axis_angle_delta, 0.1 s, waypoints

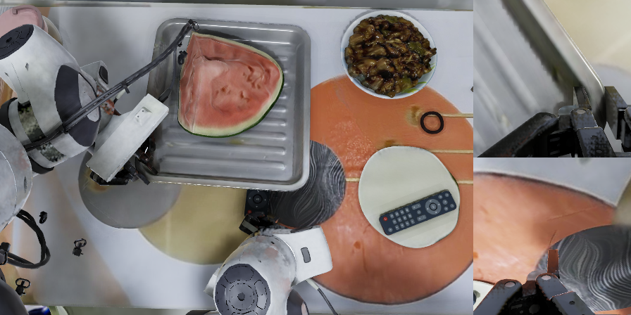R 282 -107 58, 36 -25 -90, 55 83 0, 56. L 380 133 102, -28 -37 -89, -78 62 -2, 18. Camera 113 -14 1100, 28 -1 -96, -2 -100 0

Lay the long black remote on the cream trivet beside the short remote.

right position: 1.3 2.7 0.0; rotation: 0.04 -0.01 1.00 13.3; gripper: 5.9
left position: 0.1 0.0 0.0; rotation: -0.67 -0.74 0.03 0.2; gripper: 0.0
